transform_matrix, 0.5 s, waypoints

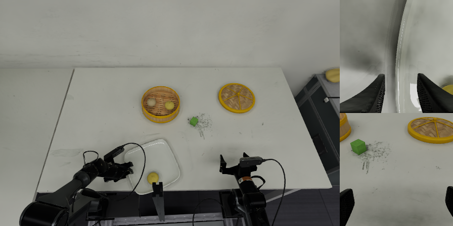R 167 -290 125, 91 6 -42, 7 -100 1, 100. L 126 191 35, 15 -39 -91, 36 -83 42, 35. Camera -146 12 987, 54 -2 -84, -2 -100 1
right matrix: 0.414 0.070 0.907 0.167 0.043 -0.997 0.058 -0.290 0.909 0.015 -0.416 0.125; gripper: 0.100
left matrix: 0.921 0.360 0.152 0.126 0.390 -0.833 -0.393 0.191 -0.015 0.421 -0.907 0.035; gripper: 0.035

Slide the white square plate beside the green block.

left matrix: 0.923 0.353 0.152 0.128 0.384 -0.838 -0.388 0.183 -0.009 0.417 -0.909 0.014; gripper: 0.034
